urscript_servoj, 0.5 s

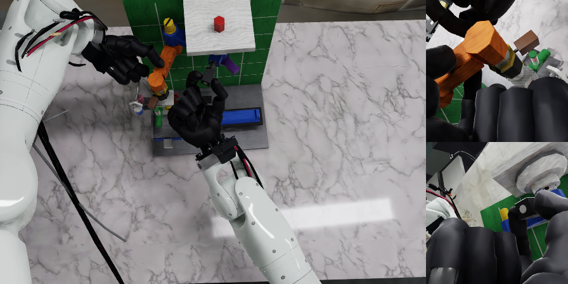R joints -81 -85 58 -87 116 4 12, 532 -18 340, 68 -41 61, -45 -89 -8, 16, tips -12 -143 194, 0 -157 183, -30 -137 94, -13 -136 82, 2 -128 80. L joints 2 -76 22 -22 -64 34 -69, 574 71 304, -30 -95 3, 3 -4 -100, 19, tips -29 152 184, -20 169 179, -29 139 86, -18 136 76, 1 130 70. Camera 165 -24 1124, 29 0 -96, -2 -100 0
servoj([-1.4150, -1.4846, 1.0158, -1.5144, 2.0223, 0.0777, 0.2064]) # right
rq_move(211) # right
set_thumb([-0.012, -0.143, 0.194]) # right
set_index([0.000, -0.157, 0.183]) # right
set_middle([-0.030, -0.137, 0.094]) # right
set_ring([-0.013, -0.136, 0.082]) # right
set_little([0.002, -0.128, 0.080]) # right
servoj([0.0287, -1.3267, 0.3793, -0.3879, -1.1195, 0.5994, -1.2079]) # left
rq_move(203) # left
set_thumb([-0.029, 0.152, 0.184]) # left
set_index([-0.020, 0.169, 0.179]) # left
set_middle([-0.029, 0.139, 0.086]) # left
set_ring([-0.018, 0.136, 0.076]) # left
set_little([0.001, 0.130, 0.070]) # left

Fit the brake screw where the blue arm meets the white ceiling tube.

servoj([-1.4017, -1.4878, 1.0245, -1.5000, 2.0280, 0.0900, 0.2052]) # right
rq_move(255) # right
set_thumb([-0.012, -0.143, 0.195]) # right
rq_move(255) # left
set_thumb([-0.029, 0.153, 0.184]) # left
set_index([-0.020, 0.170, 0.179]) # left
